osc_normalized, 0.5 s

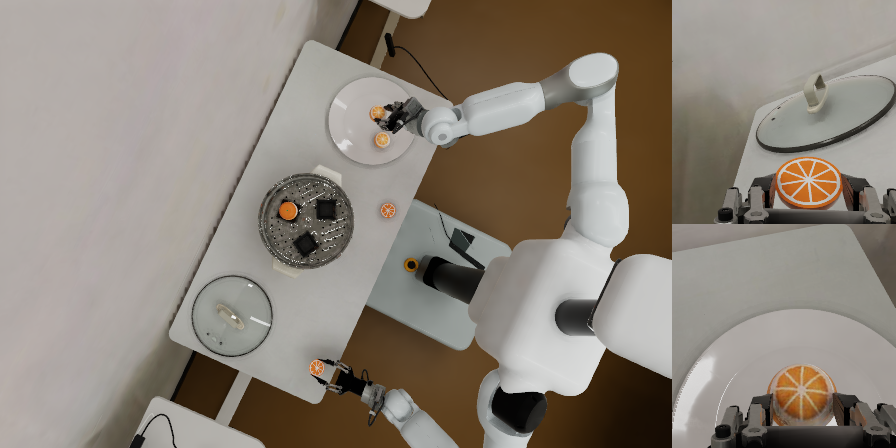R 561 -357 150, 55 -11 -82, -19 -98 0, 47. L 362 484 89, 95 13 -28, 2 -93 -36, 53. Camera 511 78 1466, 1 -4 -100, -89 -45 1

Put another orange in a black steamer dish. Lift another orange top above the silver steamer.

[0.038, 0.247, 0.262, -0.003, -0.005, 0.250, 0.18, 0.072, -0.087, 0.084, 0.226, -0.076, -0.125, 0.05]
